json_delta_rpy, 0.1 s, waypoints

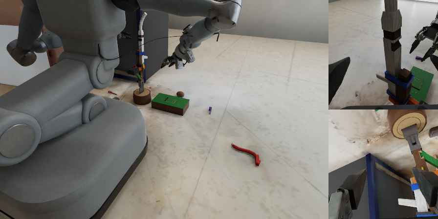R 437 -167 284, 26 65 -71, -88 47 10, 63. L 423 68 454, 54 -79 -28, -82 -57 2, 101. Camera -670 -640 755, 76 33 -56, 40 -92 0

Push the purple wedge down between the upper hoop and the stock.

{"right": {"position": {"x": 6.2, "y": -54.4, "z": -35.5}, "rotation": {"roll": -4.1, "pitch": 3.0, "yaw": -8.3}}, "left": {"position": {"x": 0.1, "y": 0.1, "z": 0.1}, "rotation": {"roll": 0.3, "pitch": -0.1, "yaw": -0.2}}}
